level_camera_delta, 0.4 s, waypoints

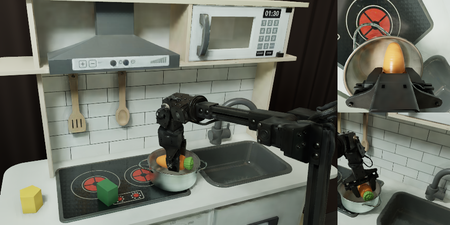R 35 365 601, 10 96 25, 30 -27 92, 36. Camera 416, 2 38 92, 100 -4 0

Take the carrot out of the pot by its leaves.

R515448508496498503494
